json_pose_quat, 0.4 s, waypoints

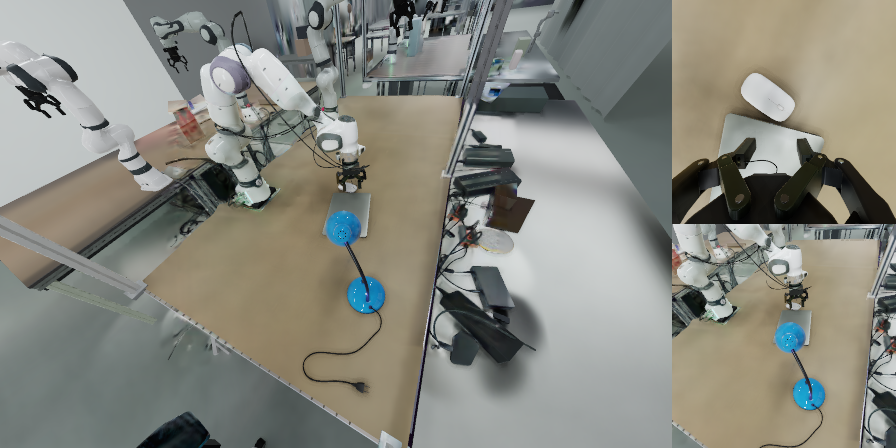R 531 174 55, 1 1 -100, 87 50 1, 63. Camera 881 -598 745, -36 56 -75, 90 41 -12
{"arm": {"position": [0.531, 0.174, 0.055], "rotation": [0.001, 0.499, 0.866, 0.005], "gripper": 0.063}}

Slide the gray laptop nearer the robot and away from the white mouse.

{"arm": {"position": [0.579, 0.142, 0.052], "rotation": [0.000, 0.724, 0.690, 0.001]}}
